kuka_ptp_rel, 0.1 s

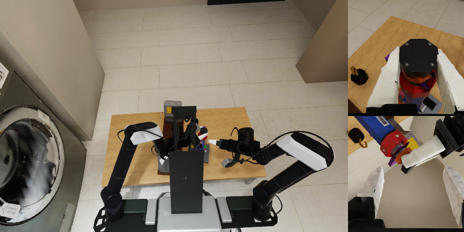R joints 38 64 -10 -42 5 -152, 240 -150 556, 50 68 -54, -23 71 67, 67. L joints -56 118 -47 -73 -1 27, 314 -102 533, 48 -85 -19, -87 -49 -2, 40. Camera -189 39 1439, 56 1 -83, -3 -100 -3

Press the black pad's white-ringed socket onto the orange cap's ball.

R: GRIP(68.5)
L: PTP_REL {A1 0.00, A2 -0.24, A3 0.04, A4 1.12, A5 0.30, A6 -0.22}
L: GRIP(0.0)
